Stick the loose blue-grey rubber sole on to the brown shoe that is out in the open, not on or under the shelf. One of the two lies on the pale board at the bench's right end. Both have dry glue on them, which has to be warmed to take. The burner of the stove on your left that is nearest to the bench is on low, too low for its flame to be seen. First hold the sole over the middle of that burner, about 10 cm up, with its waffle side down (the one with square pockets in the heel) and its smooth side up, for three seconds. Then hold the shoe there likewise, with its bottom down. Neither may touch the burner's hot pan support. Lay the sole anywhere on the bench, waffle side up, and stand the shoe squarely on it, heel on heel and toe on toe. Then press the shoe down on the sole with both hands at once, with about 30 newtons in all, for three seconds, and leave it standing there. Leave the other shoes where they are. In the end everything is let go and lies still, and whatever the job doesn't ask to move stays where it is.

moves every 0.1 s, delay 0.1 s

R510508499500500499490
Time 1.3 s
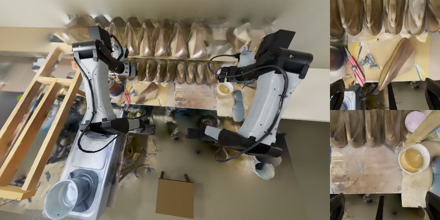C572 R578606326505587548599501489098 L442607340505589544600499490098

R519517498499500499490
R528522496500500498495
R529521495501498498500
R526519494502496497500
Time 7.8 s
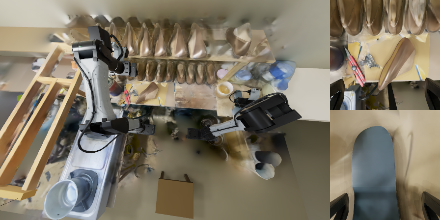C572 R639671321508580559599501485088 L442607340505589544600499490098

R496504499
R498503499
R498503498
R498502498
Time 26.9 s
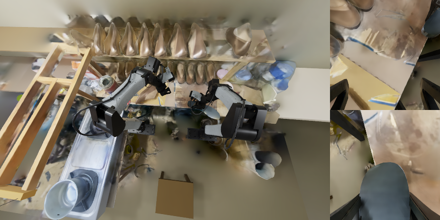C572 R544669315451587502531516594052 L498641335553583517540494409088

R470482534515485504490 L507522493497506503500
R469482535516483505490 L507522493496506503500
R471482534516484505490 L506523494496505503500
R480489530515489505490 L504520494497504503500
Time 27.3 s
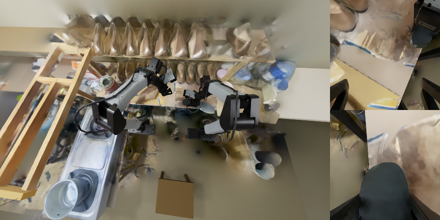C572 R536671319449586496518515597052 L500643335553583515536494407088

R486493527514493504490 L503517494497503502500
R490496524513495504490 L502517494497503503500
R491495520511495504490 L501517494496503503500
R492494517511496504490 L501517494496502503500
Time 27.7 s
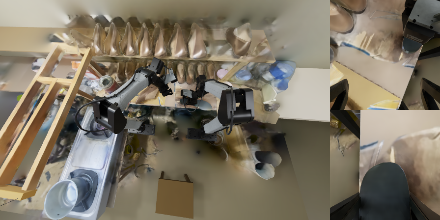C572 R533675323448586496511511599052 L501643335553583515535494406088

R492494515510496504490 L500516495497502502500
R492494514510496504490 L500515495497502502500
R492494513509496504490 L500514495497502502500
R491494513509496504490 L500510496498501502500
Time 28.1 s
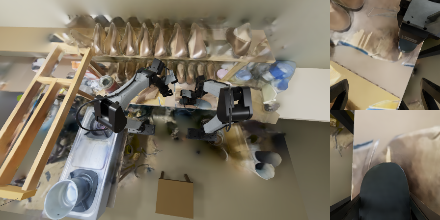C572 R533678324448586496510511599052 L501646334552585512533493406088

R492493513509496504490 L500505498
R493493512509496503490
R494492511508497502490
R495492510508497502490
